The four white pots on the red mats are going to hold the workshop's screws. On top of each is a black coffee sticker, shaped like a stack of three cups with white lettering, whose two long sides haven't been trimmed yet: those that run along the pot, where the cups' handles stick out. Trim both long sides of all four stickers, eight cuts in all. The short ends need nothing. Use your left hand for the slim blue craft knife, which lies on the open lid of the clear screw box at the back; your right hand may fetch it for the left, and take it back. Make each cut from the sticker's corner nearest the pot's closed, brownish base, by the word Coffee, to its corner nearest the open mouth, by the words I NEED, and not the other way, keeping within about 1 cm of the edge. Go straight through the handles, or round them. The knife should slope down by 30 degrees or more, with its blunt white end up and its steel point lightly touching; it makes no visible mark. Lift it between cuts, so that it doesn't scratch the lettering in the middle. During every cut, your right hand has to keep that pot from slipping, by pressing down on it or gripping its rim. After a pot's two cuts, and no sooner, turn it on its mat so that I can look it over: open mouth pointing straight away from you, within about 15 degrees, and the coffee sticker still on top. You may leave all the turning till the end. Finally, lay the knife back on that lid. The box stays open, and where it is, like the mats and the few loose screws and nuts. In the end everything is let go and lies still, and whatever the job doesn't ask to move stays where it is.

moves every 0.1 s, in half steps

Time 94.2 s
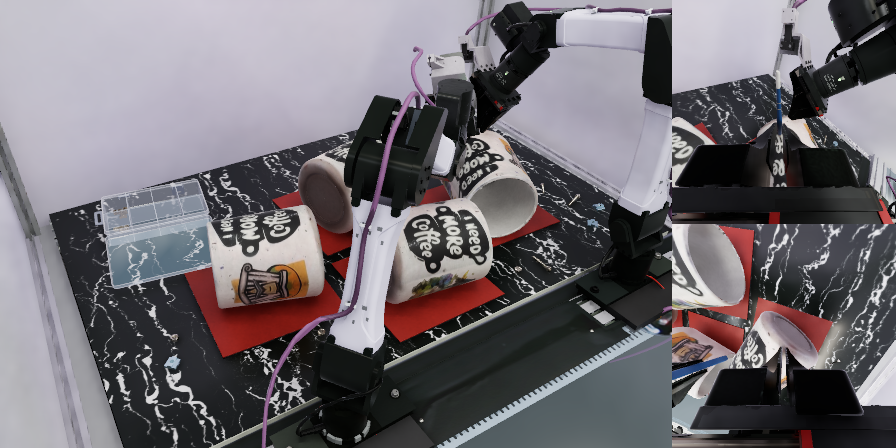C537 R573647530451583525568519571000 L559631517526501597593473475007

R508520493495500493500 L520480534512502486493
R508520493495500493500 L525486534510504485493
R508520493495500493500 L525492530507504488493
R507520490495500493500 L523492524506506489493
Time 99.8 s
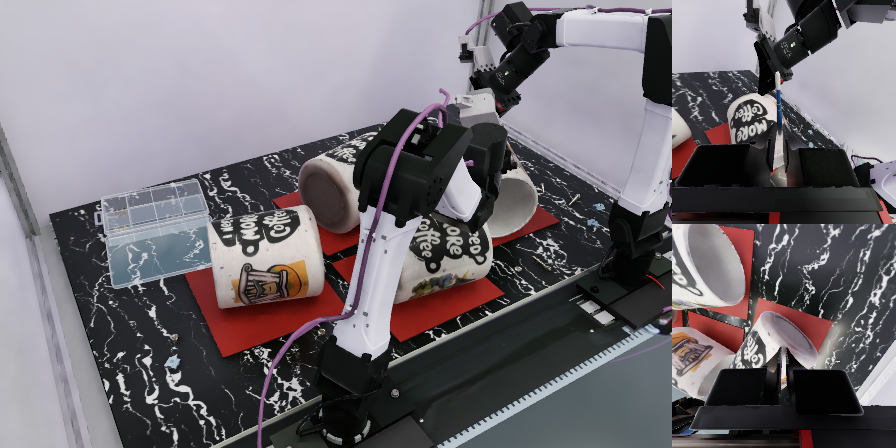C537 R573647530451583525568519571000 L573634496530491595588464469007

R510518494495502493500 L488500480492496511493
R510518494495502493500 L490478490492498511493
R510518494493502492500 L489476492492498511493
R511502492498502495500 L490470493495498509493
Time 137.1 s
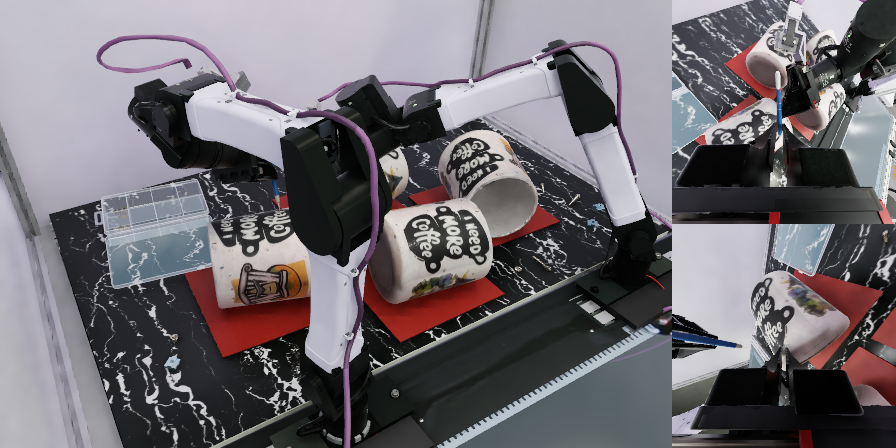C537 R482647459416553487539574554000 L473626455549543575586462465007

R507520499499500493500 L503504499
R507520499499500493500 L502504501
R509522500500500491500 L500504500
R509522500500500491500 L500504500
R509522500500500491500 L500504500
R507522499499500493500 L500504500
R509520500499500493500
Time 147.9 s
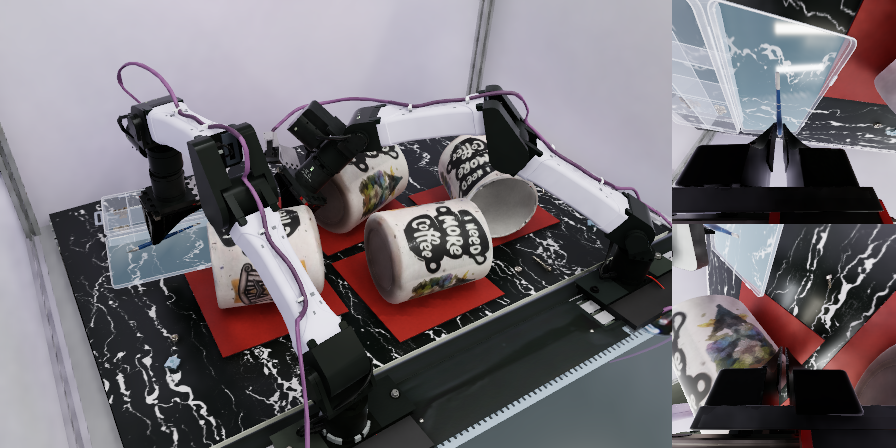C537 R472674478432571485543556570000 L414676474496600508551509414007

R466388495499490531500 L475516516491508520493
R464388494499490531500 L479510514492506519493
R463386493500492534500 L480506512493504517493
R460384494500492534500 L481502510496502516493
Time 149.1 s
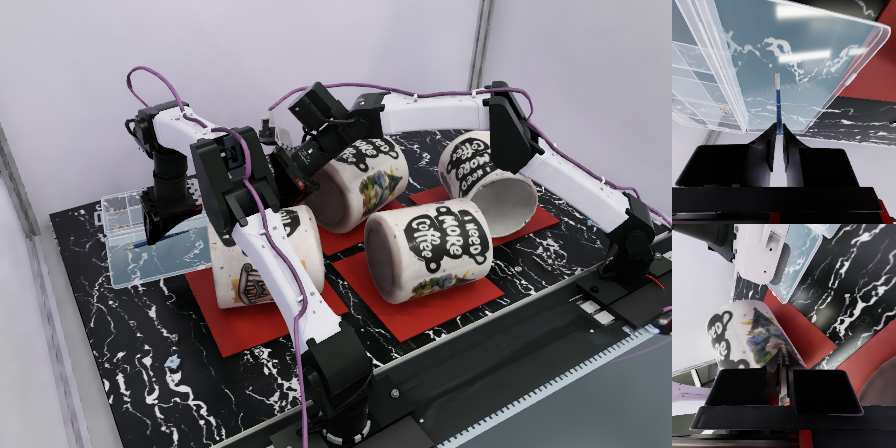C537 R468661477424562480532562572000 L411678476487599504547510412007

R495484504
R501502503
R504516502
R504520502
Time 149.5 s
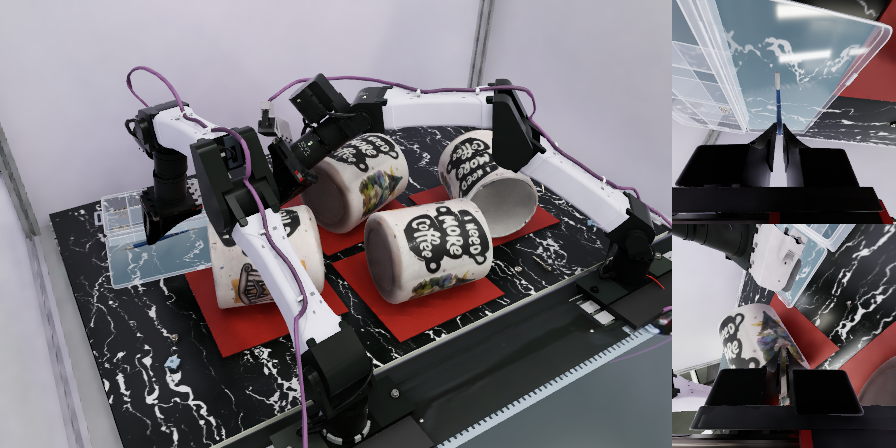C537 R468658477422560481530562572000 L411678476487599504547510412007

R504518502
R504520502
R504518502
R504518502
R504518502
R503518504
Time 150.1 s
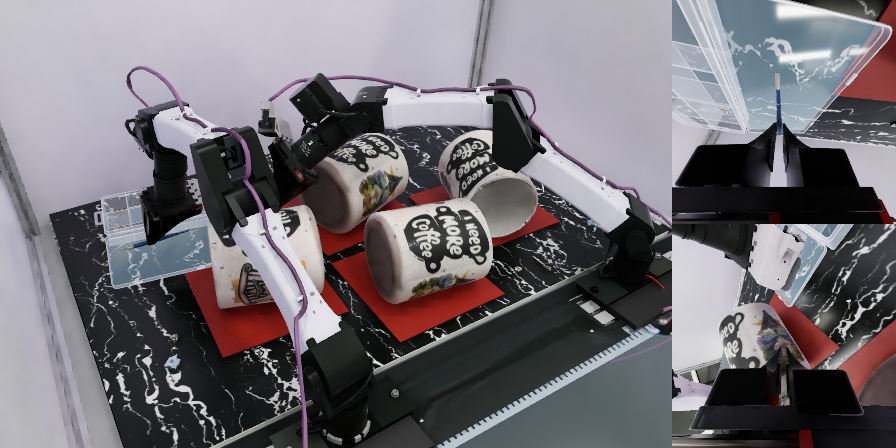C537 R468658477423560481531562572000 L411678476487599505547510412007

R501518503
R501516503
R501516503 L503504499
R501516503 L502512501
R499514502 L502516501
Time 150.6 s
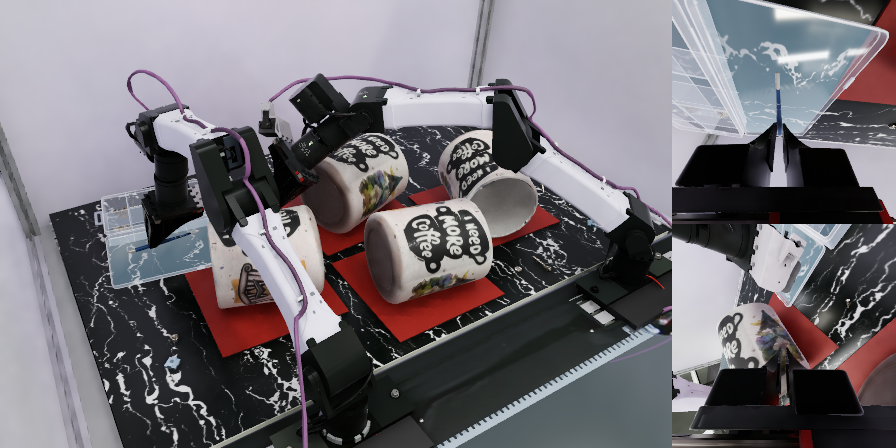C537 R468659477423561481532562572000 L412680475489599503547508412007

R500514500 L498514504
R500510500 L497510505
L496504507
L496498507
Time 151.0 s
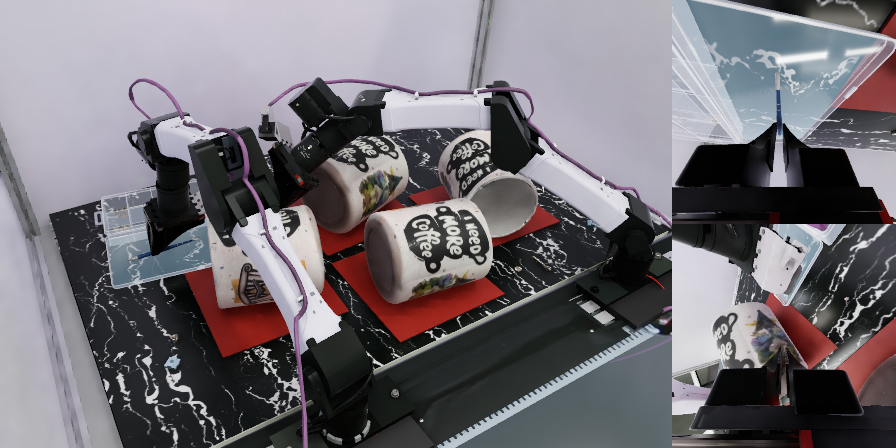C537 R468661477424562481533562572000 L412684475489599503547508412007

R500496500 L497496505
L495496504
L495494504
L495494504504500500515
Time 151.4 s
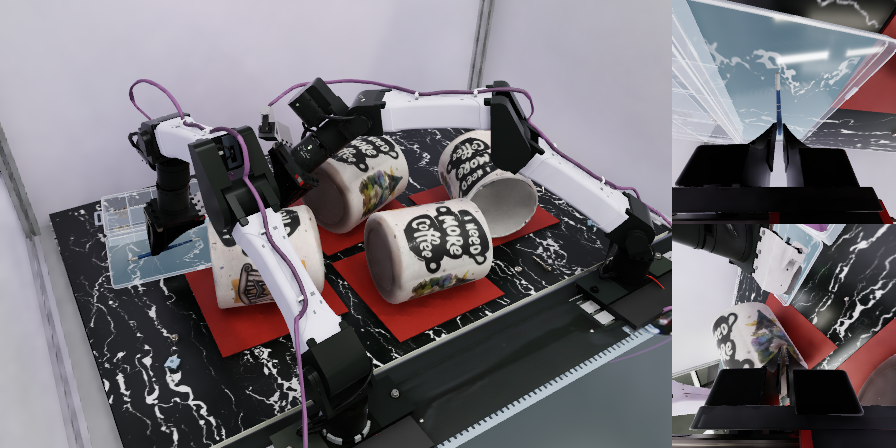C537 R468661477424562481533562572000 L412684475489599503547508412007

L497494505504500500515
L497494505504500500514
L500494504
L499494502
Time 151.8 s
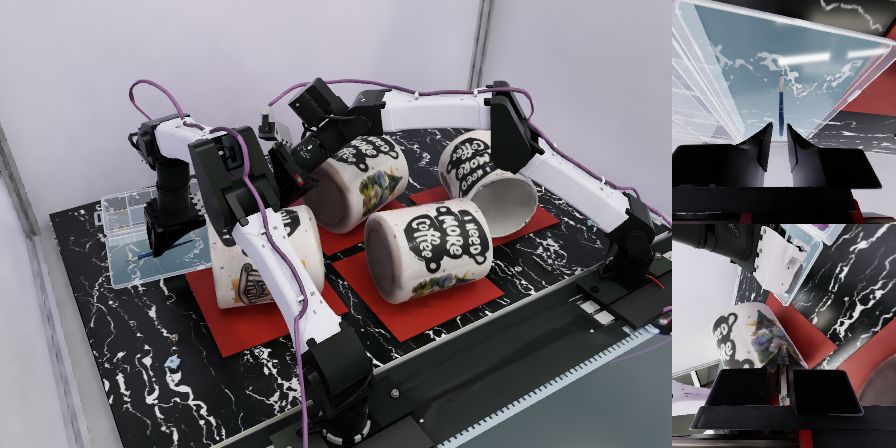C537 R468661477424562481533562572000 L412684476489599505547510412021

L500492500
L500492500
L501472498
L504452497
L503450495502494501500
L501450494506486501500
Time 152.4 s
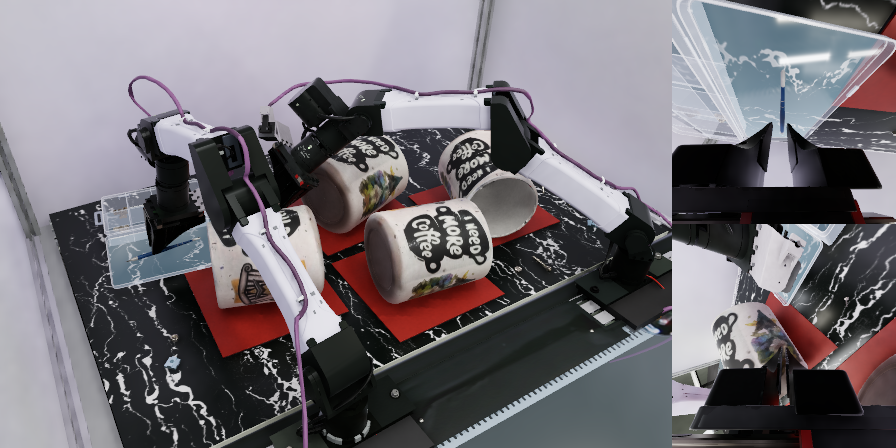C537 R468661477424562481533562572000 L412682476489599506547510413021

L502456488508476498500
L503462481512464495500
L506466472512454491500
L507468463514446487500
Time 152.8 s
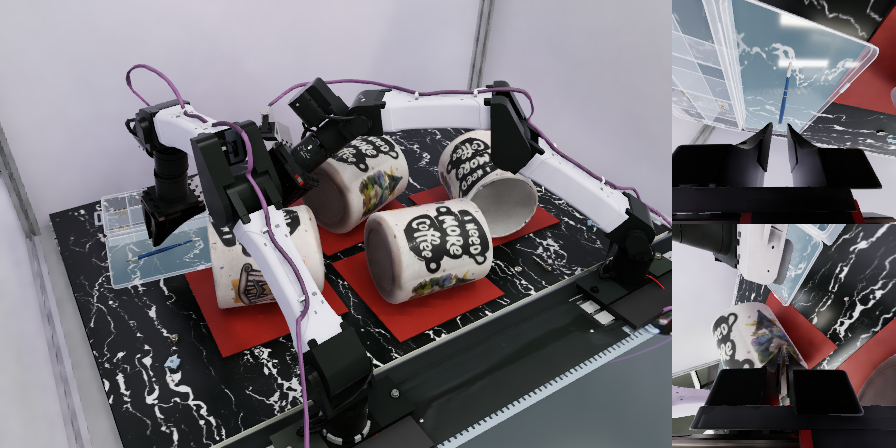C537 R468661477424562481533562572000 L413676475489599510558514419021

L506468451515440485500
L509470446513438484500
L512470445513438484500
L512470449515438485500
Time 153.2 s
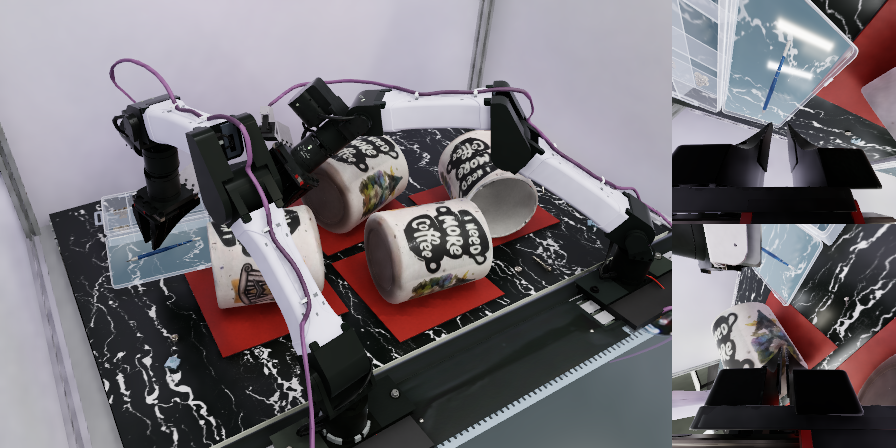C537 R468661477424562481533562572000 L414672467493599512577513438021

L515472447513436484500
L514474444513436484500
L516472441512436486500
L520474438510436485500
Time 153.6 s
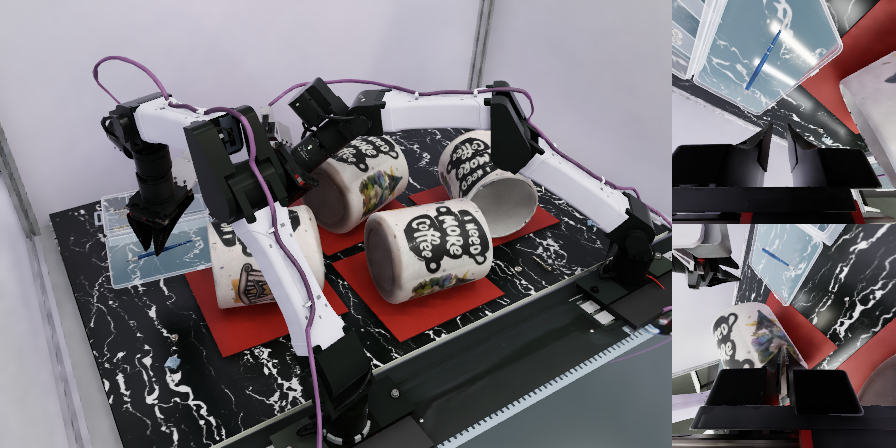C537 R468661477424562481532562572000 L417669459496599514590510458021

L523474437509436487500
L525476438509436487500
L529480434508436489494
L530482432507436488494
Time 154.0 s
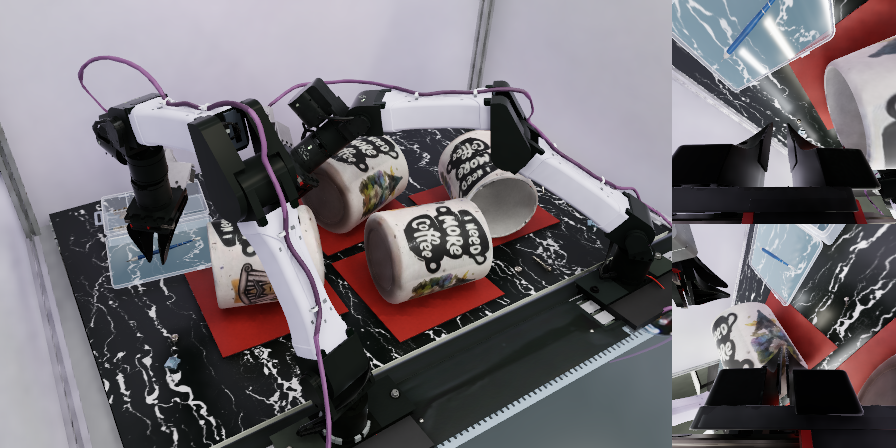C537 R468661477424562481533562572000 L423664446498599516599504488018

L530482432507436490492
L529482434507436490500
L534486434507436492494
L535488435507436492500
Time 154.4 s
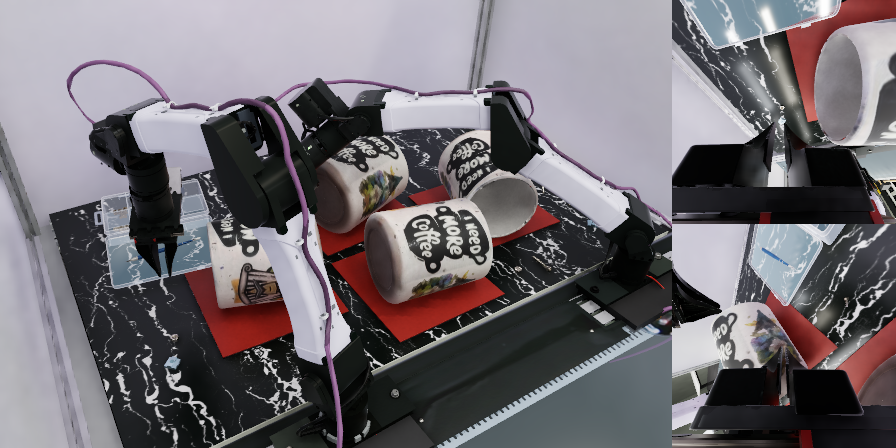C537 R468661477424562481533562572000 L429661434497599517599501516010

L538490439507436495500
L539492441507434495500
R500500500 L540496447509434496500
R500504500 L543500450509434496500
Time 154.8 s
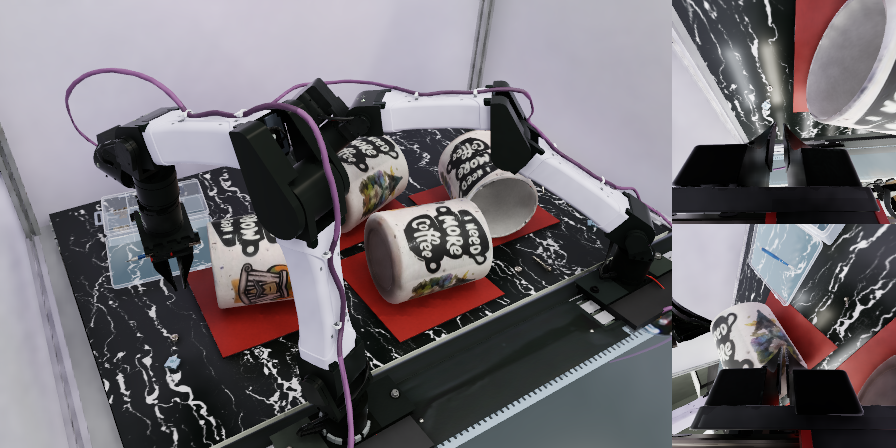C537 R468661477424562481533562572000 L437659423494598518590498543009

R500508500 L550506459509436496491
R499510502 L555510466512436495491
R499508502500500500500 L559518480515436494500
R496506503 L560522490517436493500
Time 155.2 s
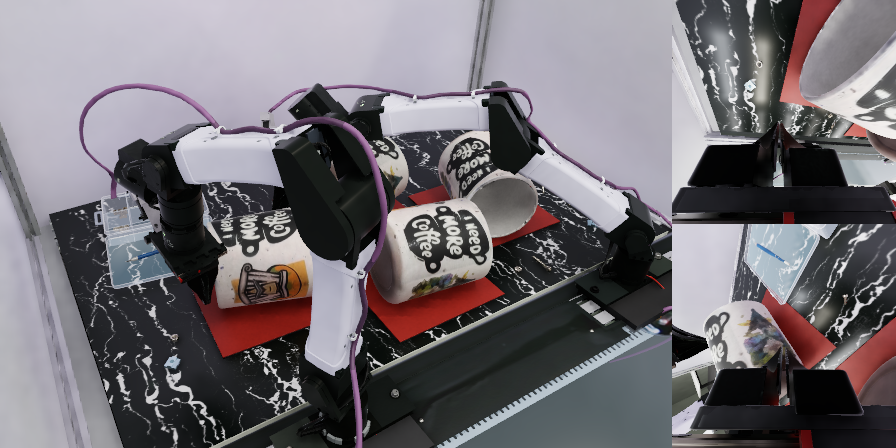C537 R468664477425563481533562571000 L447660417491598520578495562000

R497506501500500500500 L553528511524442493500
R497510501 L544528528526448494500
R497514501 L531526540526458494500
R497516501499500497500 L520522547523466495500
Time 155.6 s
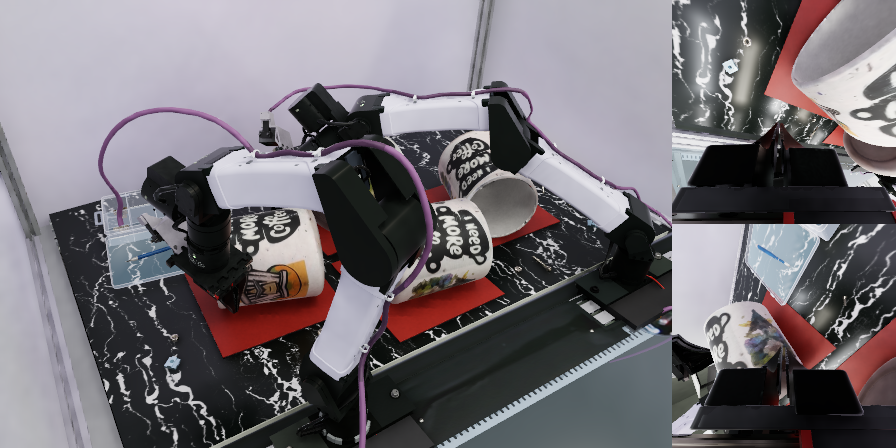C537 R468664477424562481533562571000 L457664416488595528559485579000

R500516500 L513518548523474495500
R500516500 L507516545519478494500
R500518500 L504514539516482495500
R500518500 L501512535515486497500
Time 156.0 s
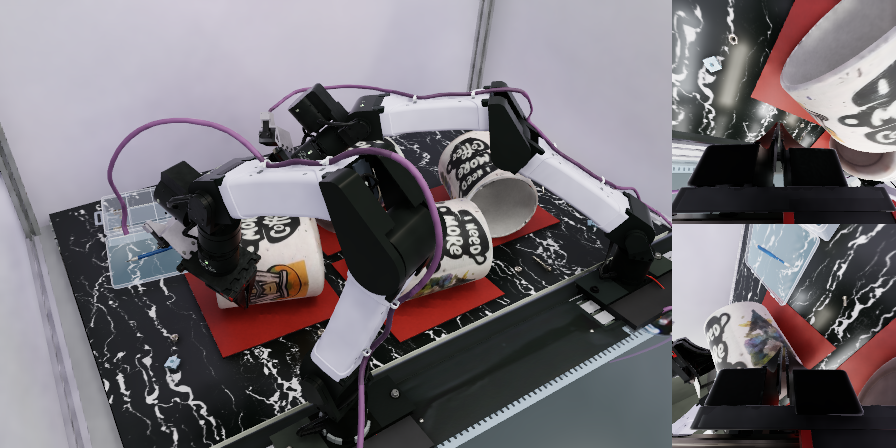C537 R468664477424562481533562571000 L460666420487593534552477582000

R500518500 L502512533513488498500
R499518502 L504510530513488498500
R500520500 L503508531513490498500
R500520500 L500508525510490499500
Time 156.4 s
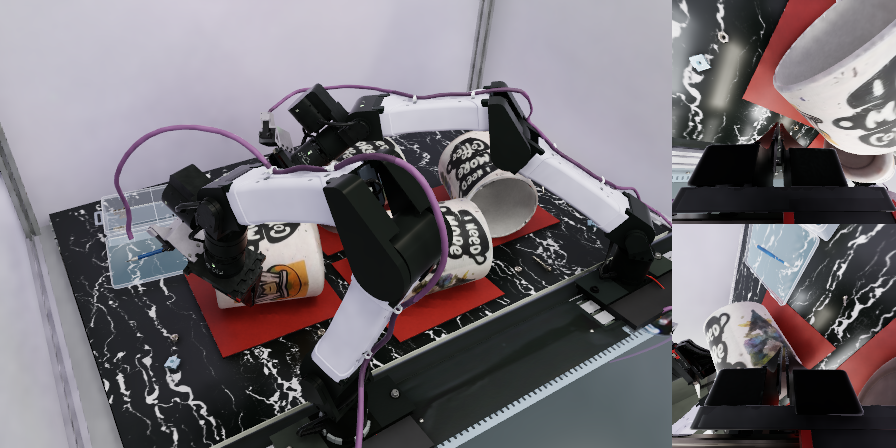C537 R468664477424562481533562571000 L462667422486592538549473583000

R500518500 L496506520507492499500
R500514500 L492504519505494498500
R498506499 L491504516
L492504514
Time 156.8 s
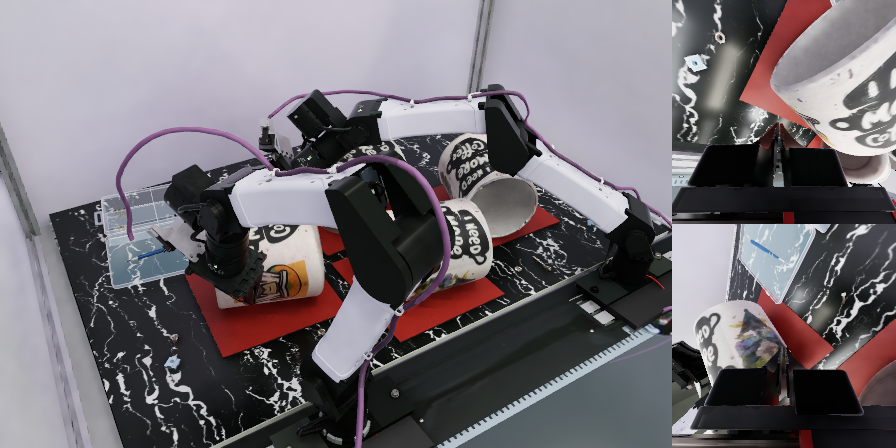C537 R468667477425564481534561571000 L462667424485591540547471583000

R497492501 L493506512
R500492500 L494506511
L496506507
L498506504
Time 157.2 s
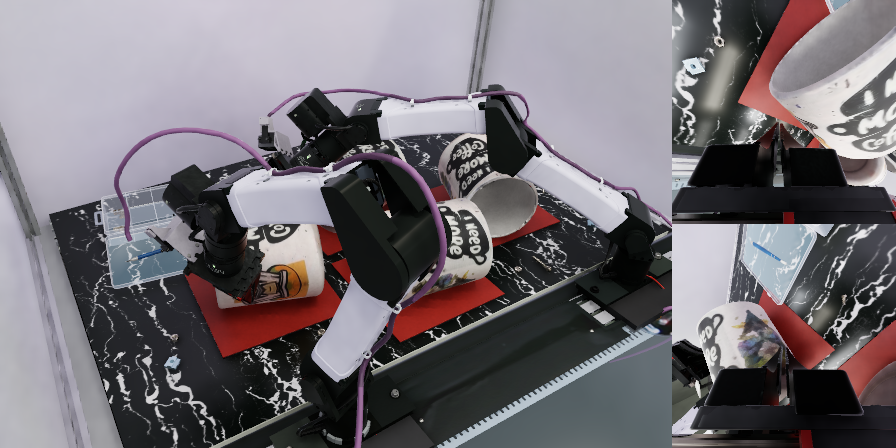C537 R468666478425563481534561571000 L461668425485590540546470584000

hold
hold
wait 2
R504498484 L495500518499492502500
R508496468497498501500 L488500534501484503500
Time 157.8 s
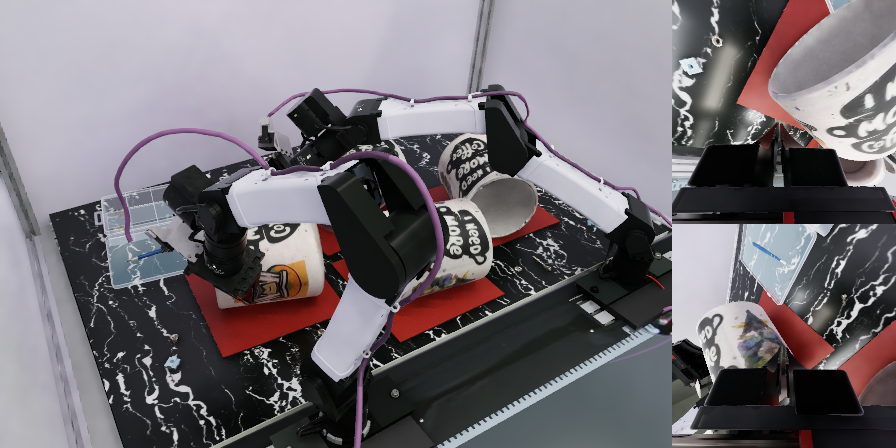C537 R468667477426564481535561571000 L462668426486590540545470584000

R514496462500498496500 L480496537501486503500
R513478464507496495500 L467490527503486506500
R516452463516494495500 L450484521503490506500
R528448456523494487500 L441480520505494507500
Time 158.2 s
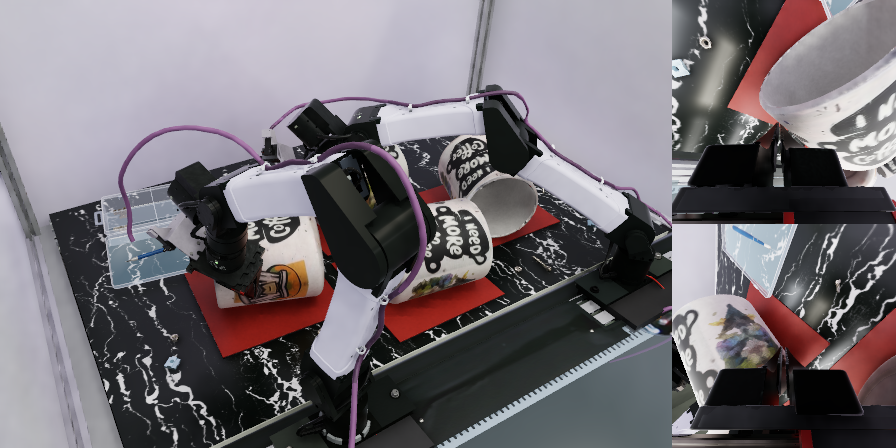C537 R471672477430569483540558571000 L461670430487591539542469586000

R541448450524490486500 L436480522503496506500
R548448442522486485500 L431480526505498507500
R549452435517484486500 L434480530505500507500
R552462430511484488500 L435478535505502507500
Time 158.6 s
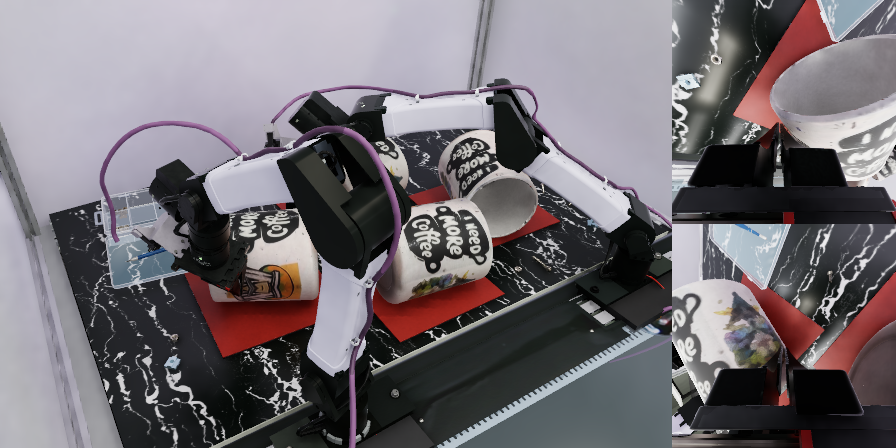C537 R476668476435575491543547577000 L455670432488592536539471587000

R553474424506484485500 L440480540505504507500
R551482419503482486500 L443480542507504508500
R547482414503482486500 L448480542506504506500
R544484410502482488500 L450480546506504506500
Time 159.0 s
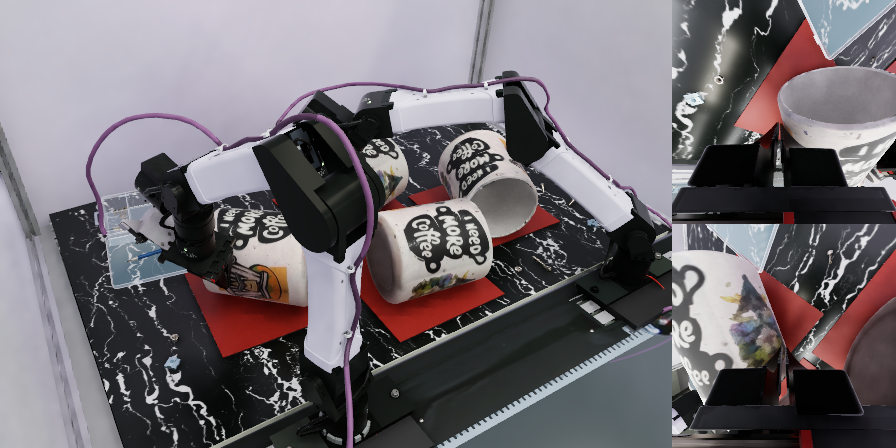C537 R482668472440580492545541580000 L449670436489593536539471587000

R543482405502482488500 L454480550507504504500
R539482403502482488500 L461482551507504504500
R534478405501484489500 L470482552505504503500
R529476409502484492500 L478482557506504501500
